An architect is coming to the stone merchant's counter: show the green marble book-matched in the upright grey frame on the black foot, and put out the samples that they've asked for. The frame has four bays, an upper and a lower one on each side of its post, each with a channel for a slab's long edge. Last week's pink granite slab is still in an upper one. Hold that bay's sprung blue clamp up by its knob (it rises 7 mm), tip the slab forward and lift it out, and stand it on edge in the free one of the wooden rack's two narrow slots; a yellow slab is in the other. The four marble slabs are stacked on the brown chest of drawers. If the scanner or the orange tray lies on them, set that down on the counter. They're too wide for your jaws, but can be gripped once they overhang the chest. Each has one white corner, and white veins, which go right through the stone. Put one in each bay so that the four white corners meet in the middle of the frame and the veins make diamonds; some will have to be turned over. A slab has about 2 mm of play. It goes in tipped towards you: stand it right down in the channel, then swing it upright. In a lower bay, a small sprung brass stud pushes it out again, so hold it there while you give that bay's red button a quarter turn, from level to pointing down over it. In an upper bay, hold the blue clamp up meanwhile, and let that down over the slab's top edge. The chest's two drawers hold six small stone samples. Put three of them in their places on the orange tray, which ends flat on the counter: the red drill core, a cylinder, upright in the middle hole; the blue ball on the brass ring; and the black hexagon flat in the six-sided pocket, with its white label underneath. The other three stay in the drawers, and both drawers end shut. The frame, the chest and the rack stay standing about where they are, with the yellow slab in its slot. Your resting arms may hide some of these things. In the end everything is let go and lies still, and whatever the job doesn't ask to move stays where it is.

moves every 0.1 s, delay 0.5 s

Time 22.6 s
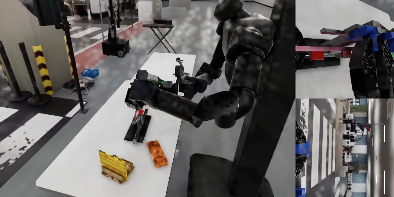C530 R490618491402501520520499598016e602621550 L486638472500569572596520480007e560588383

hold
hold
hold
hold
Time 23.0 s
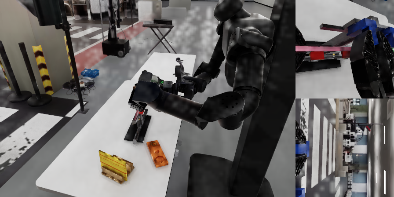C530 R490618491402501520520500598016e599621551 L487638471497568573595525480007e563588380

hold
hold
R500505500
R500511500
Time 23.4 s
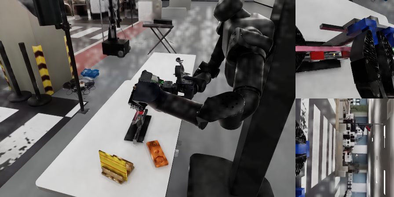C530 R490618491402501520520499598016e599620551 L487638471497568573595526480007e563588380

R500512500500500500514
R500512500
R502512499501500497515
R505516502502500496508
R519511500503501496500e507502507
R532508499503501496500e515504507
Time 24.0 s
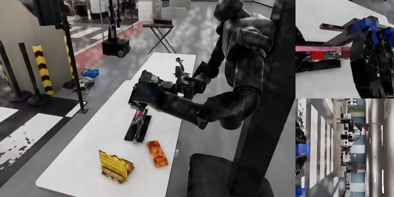C530 R490618491402499520520501598016e599620551 L487638471497568573595526480007e563588380

R535509510502500496500 L502494500
R533514528502500495500 L503487500
R529516546503501495500 L512485497
R527516554502501495500e542496544 L520486495
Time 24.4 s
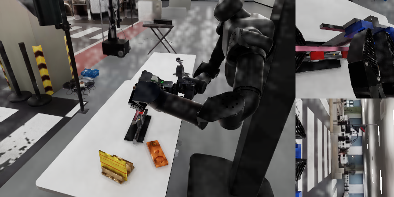C530 R491616490402497520520503598031e600621552 L487638471497568573595526480007e563588380

R520519558501501492500e544493541 L536494487500499500493
R515522558500502489500 L544496480500496500493
R507521552500503487500 L537504468500491499493
R502518529501502490500 L521506478501490498493
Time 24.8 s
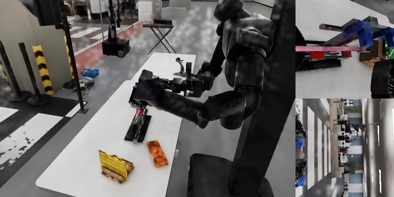C530 R504614496402497519519503598032e607621560 L488636471497569572595525481007e564585378

R500516526500502491500e514496509 L518515473501485496493
R501519519501501492500e514498504 L515509482501489497493
R501519523501503491521 L515519463499484494493
R500522524500502488521 L510517460504475495493
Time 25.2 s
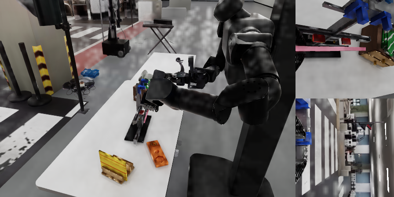C530 R511616517402505520520504598032e620618576 L501635463493568573596524487007e571569369

R498519530500502488539 L502524449503469493493
R498518531500502488529 L492524451503468493493
R497521539499503485519 L475522456503469495493
R496523547498503483507 L465521461503470495493
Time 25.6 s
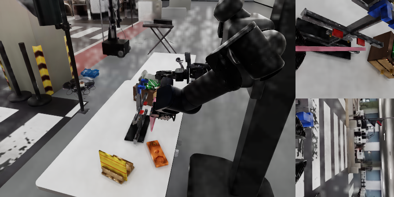C530 R510617525403513521522504598034e624616581 L507640453481568571598520507007e565537368

R494522558498504481500e501488518 L459516469503474496493
R493522564498504478500e496487518 L458513475503477498493
R493521568497505478500 L460507481503481500493
R491519571497506478500 L466505485502485499493
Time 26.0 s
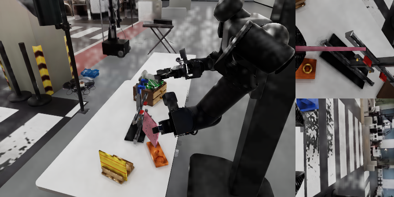C530 R509620535406527521524505597071e624613586 L506650433459569560587510549007e568535367

R492520570497505478500 L473501489502489500493
R491518570496505479500 L477497494502492501493
R494517565497505480500 L486496497501496501493
R495516559497504481500 L490493501
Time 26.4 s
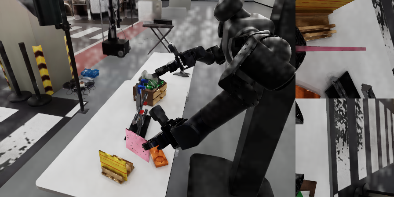C530 R506627554417552521528506596075e622608593 L493660419445571544564502577007e571545365

R497515547497503484500 L492493502
R499513541498503487500 L492493502
R503512528498502489500e488480512 L493493502
R504510522498501491500e492481511 L493494503
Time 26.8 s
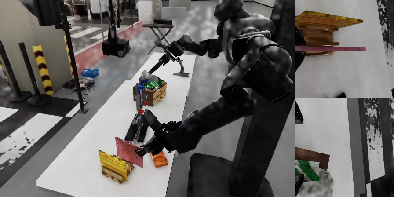C530 R502632575434572520533504594075e614601602 L487663414441572537553500585007e572551364

R505509513499500495500 L495495502
R507508507500500497500 L497497501
R508508504500500497500
R508508504500500497500
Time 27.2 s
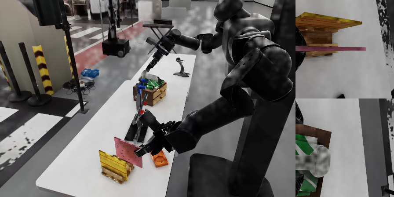C530 R499636592450585519537501593075e604593606 L486663414441572536552500585007e572551364

R508508504499500497500
R508508504499500497500
R505506503
R503503502
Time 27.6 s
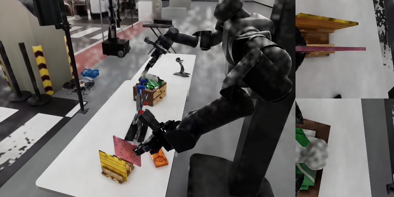C530 R498636597454587518538501592075e602588609 L484661414440571537552500586007e572551364

R502501501
hold
hold
hold
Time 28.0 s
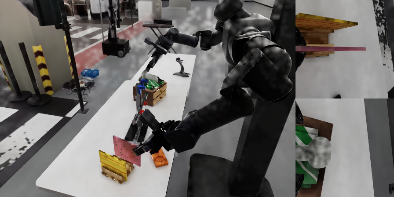C530 R499638598456588518538500592075e602588609 L484661414440571537552500586007e572551364

R500503500 L496504506500498501493
R500506500500501499500 L491508512500497501493
R500511501 L492509514501497500493
R500514500500501500500 L492505509
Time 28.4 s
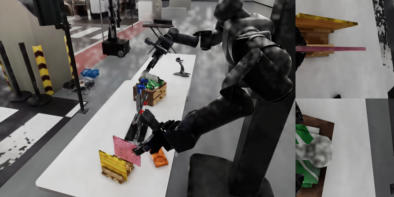C530 R500638598456588518538500592075e602588609 L484661414440571537552500586007e572552364

R501517500500502500500 L494505505
R501519499e504501500 L495506503
R500518498e503500501 L495507502
R501517501500501500500 L495506502
R500514500 L496507502
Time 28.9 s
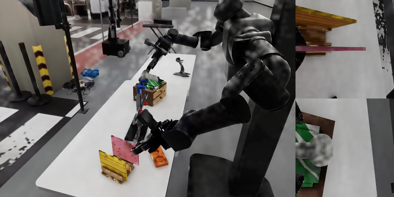C530 R500641599457588519539500592075e602589609 L481664419438571535549500587007e574559365

R502514499 L496507502
R501512498500500499493 L496509501
R500512498500500499493 L495510501
R499510497500500500487 L498514499
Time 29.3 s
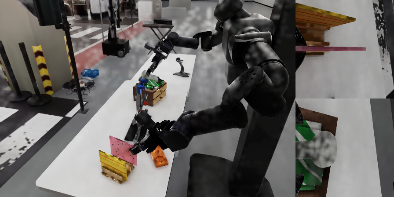C530 R500647599457588519541500591075e604590608 L479666420438570534548500588007e574564365

R500500500500500500490 L500500500500500500493
R500500500500500500494 L500500500500500500493
L498499501
L502506501
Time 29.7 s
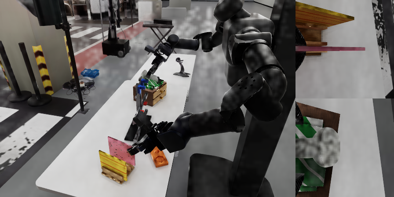C530 R500652600457588520542500591074e604591608 L477667421437570535549500587007e574568366

L502502499
L502502500
L502502500
L501502500
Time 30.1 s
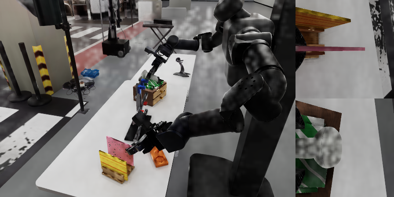C530 R500654599458588520541500591061e604592608 L475667421436569534549501587007e574568366

hold
hold
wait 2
R500502499500500500491 L500501500
R499505498500500500491 L501503500
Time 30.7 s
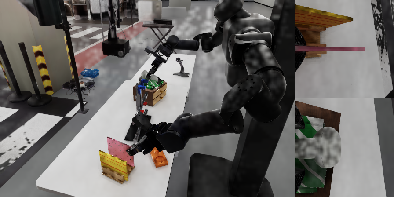C530 R500654599457588520542500591061e604592607 L476668421437569534549501587007e575569367

R500506498500500500487 L501505500501500501493
R501506498500500500491 L500506500
R501504499500500500487 L501508499
R501503499499500500490 L502508500501499501493
R501501499499500500460 L501508500
R501501501500500499460 L502510499501499501493
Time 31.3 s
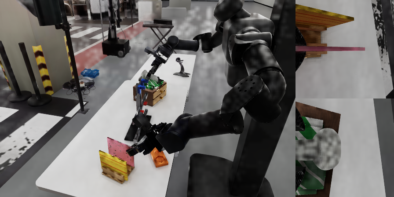C530 R500654599457588520541500591054e604592607 L476669421437569535549501587007e575570367

R501500501500500500470 L501509499
R501500501500500500469 L502509499501500501493
R501501500500500500469 L501507499
L501506499501500501493
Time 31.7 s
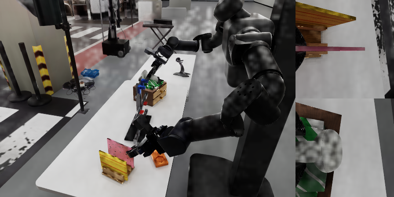C530 R499655598457588519541501591037e604592607 L476671421435568535548501588007e575573367

L500502500
hold
L501501500
L501501500
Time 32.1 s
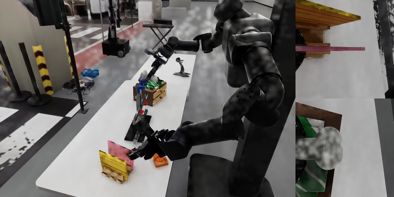C530 R500656598457588519541501591032e604592607 L476674421434566536548500588007e576576368

L501501500
L501501500
hold
hold
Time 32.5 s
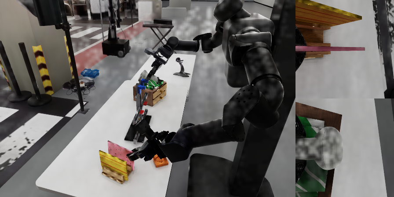C530 R500656598457588519541501591032e604592607 L476675421434565536548500588007e577577369

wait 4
R503490502 L501501500500500500516
R505479504 L501501500500500500516
R512472512500501501490 L506495496500500500518
R519470519 L510488493500500500510
R530482531501503501490 L520477489499500500510
R536492536501504501490 L528470487500500501507
R541499539500504500490 L532472503501502503505
R542500538500504500490 L535480520503503503500
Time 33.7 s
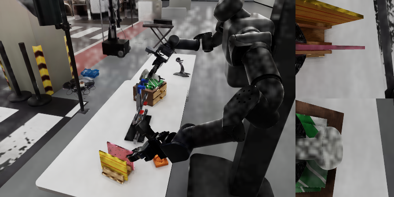C530 R502652599458589519542500591032e607590609 L477675421434566536548500588019e577575368

R541506538501504500490 L535484538505505505500
R541513535501503499490 L531484544505505507500
R538528530 L531485549507504507500
R533538526500502499490e525517490 L530484548507504507500
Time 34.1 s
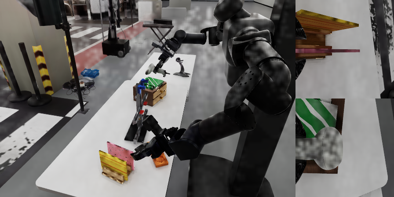C530 R515647612458588521545501589032e620580616 L484665416432564536547501588030e575561364

R523548516499503500490 L530484547507504507500
R512551509 L529483548507504507500
R507551502 L529484548506504507500
R505548501 L528483547506504507500
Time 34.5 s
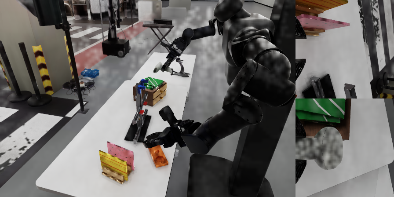C530 R531651627459588523549500587032e634566620 L497658431429555543553501585031e575557364

R500539500 L525485542506504506500
R498532500 L523486538505503506500
R496524500 L519489531504502505500e519523506
R496519500 L516490527504502504500e518520506
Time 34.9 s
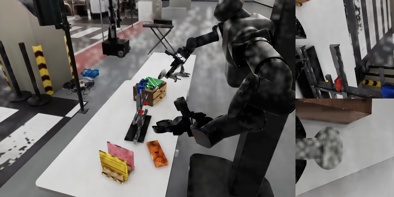C530 R539668633459588524551500586032e639572617 L508652448427544551557500582031e579564364

R495514500 L510492518503502503500
R495511500 L506494513502501502500
R495505500 L504497507
R495500500 L501498503
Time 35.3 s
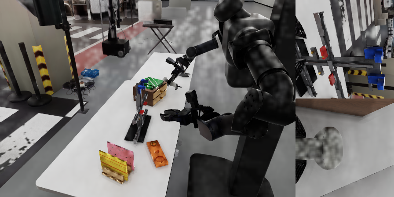C530 R542687633460588524551500586032e637583613 L519646467426532559562500578031e585575366

R497499499
R497499499
R497499499
R497499499
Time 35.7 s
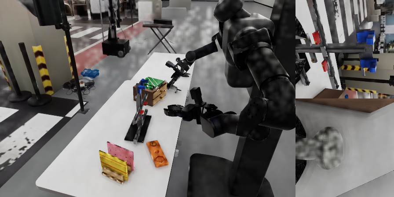C530 R542693634460588524551500586032e635588610 L523643474426527561564500577031e590580368

R498499499
hold
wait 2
Le500500500
Le500500500
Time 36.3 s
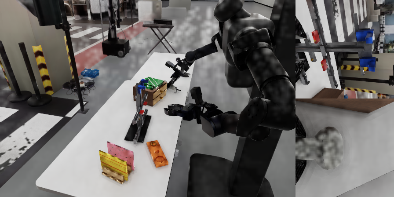C530 R541693634459588524551500586032e635588610 L523643474426527561564500577031e590581368

Le500500500
Le500500500
hold
hold
hold
hold
L499499500
L498497501501500501500
R500500501500500500515 L498498500
R500500501500500500515
R500500501500500500513
R501500500500500499506
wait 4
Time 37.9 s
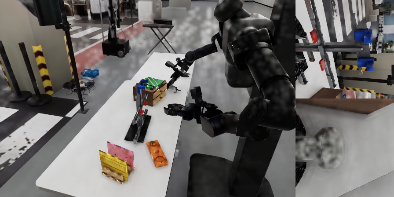C530 R540693633459588524551501586042e635588610 L523642474426526562564500577031e590581368

R501497500500500500509
R501492500500500500509
R502475498500500500506
R504461497
R501451492501500501500
R500448486502501502500
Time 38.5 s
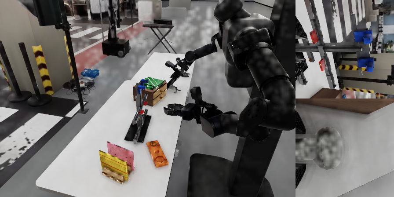C530 R541693633460588524551500586047e635587611 L523642474426526562564500577031e590581368

R495450474503502504500
R492454467503503504500
R489458460502503505500
R486458460503503506500
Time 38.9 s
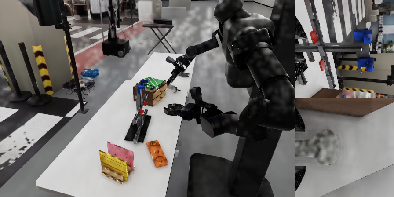C530 R542681633460588524552500585054e638580614 L523642474426526562564500577031e590581368

R485463455503504506500
R482467452503505507500
R481480446503504507500e485539486
R480489443504504508500e480554475
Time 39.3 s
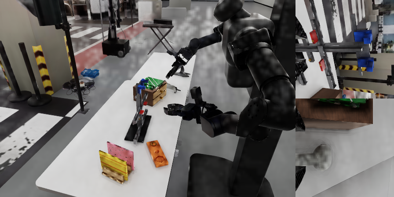C530 R541664625458586529556499583054e643573616 L523642474426526562564500577031e590581368

R481502443503504507500
R482509448502504507500
R486512458501504505500
R489512465501503503500
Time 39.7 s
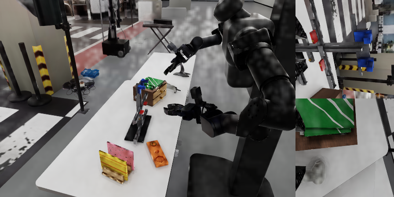C530 R535648608454579540563497578054e641580613 L523642474426526562564500577031e590581368

R492508476501502503500
R495506482
R498503491e500511485
R498501497e502508489
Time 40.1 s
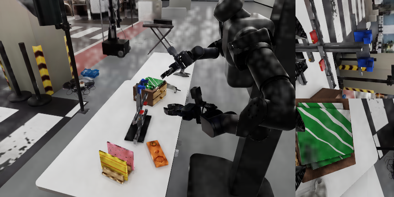C530 R528648590450572548568498573054e635599602 L523642474426526562564500577031e590581368

hold
hold
hold
Re500501498
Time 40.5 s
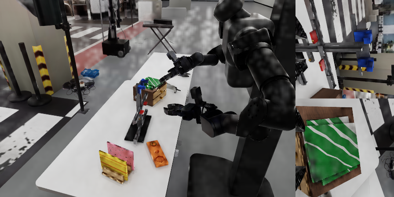C530 R525651580449570550570500571054e631608592 L523642474426526562564500577031e590581368

Re500500500
Re499500501
Re499500501
hold
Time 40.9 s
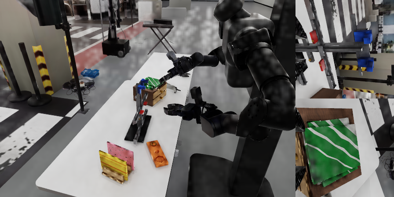C530 R525651579449570550570500571054e632610590 L523642474426526562564500577031e590581368

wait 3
R492501508499499498500
R483502515498497497500
R468500530497496497500
R459501537496494495500
R454500545497494494500
R453499545496495494500
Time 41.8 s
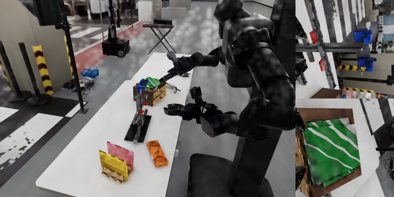C530 R524652579449571549570500572054e631609591 L523642474426526562564500577031e590581368

R454500544496495495500
R455499543496495495500
R462504535497496495500
R465505529498498497500
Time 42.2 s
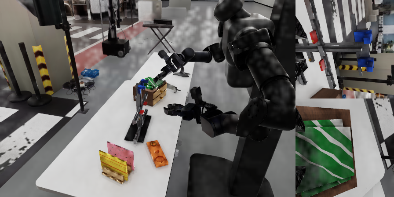C530 R515654587451576541564500576054e623606596 L523642474426526562564500577031e590581368

R477512517
R485515510
R497514501
R503509496
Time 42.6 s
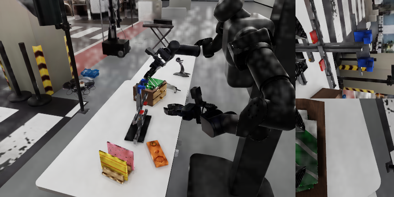C530 R497656603454583532557500582054e606599601 L523642474426526562564500577031e590581368

R505504491500495500500
R505503488500491500500
R507502485500486500500
R508503481500482499500
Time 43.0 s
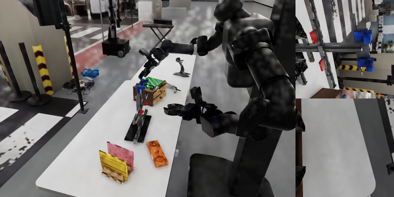C530 R486660612456585530556500583054e595596601 L523642474426526562564500577031e590581368

R510503482501482499500
R510501483501484500500
R511502484501485499500
R511502485501486499500
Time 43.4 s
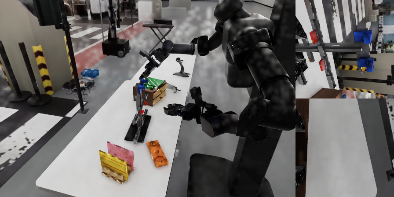C530 R487662608453585525548501588054e597595602 L523642474426526562564500577031e590581368

R506491491500492499500
R504482496
R510475494503499501500
R521473490506499501500
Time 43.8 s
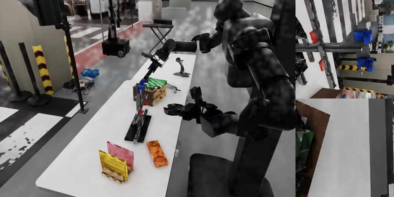C530 R490662602448584514526500596054e600592606 L523642474426526562564500577031e590581368

R538482480509498500500
R548488476512497499500
R554493471512497499500
R553492471512497499500
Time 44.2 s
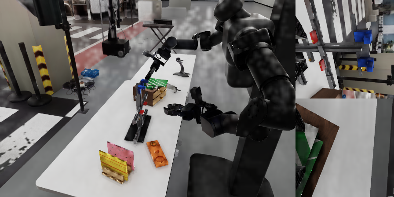C530 R494658598448585510517499598054e603589609 L523642474426526562564500577031e590581368

R550493473511497499500
R545493474510497499500
R539495478508497499500
R533497480506498499500
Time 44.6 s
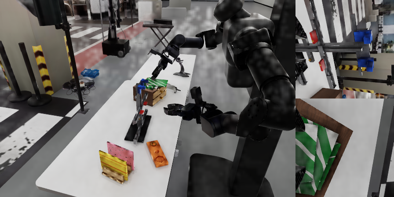C530 R509650592448583522516484597054e613587612 L523642474426526562564500577031e590581368

R524497487505499499500
R517499489503498499500
R508499494
R503500497e500496502
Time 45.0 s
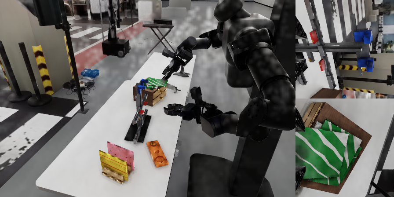C530 R526647585448579534514469594054e621586613 L523642474426526562564500577031e590581368

hold
hold
hold
hold
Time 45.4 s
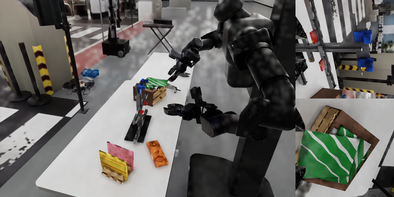C530 R536645579449577539512462592054e625587613 L523642474426526562564500577031e590581368

hold
hold
hold
R502503498504500502500
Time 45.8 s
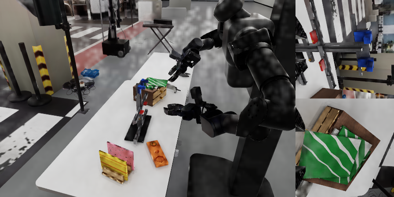C530 R537645579449576539512461591054e624586613 L523642474426526562564500577031e590581368

R504506497509501504500
R511516495516499506500
R508511493513500502500
R516517491513504499500e541573404
R512515504525506502500e523544426
R516525497532503498500
R510526493534500493500
R505526495533499491500
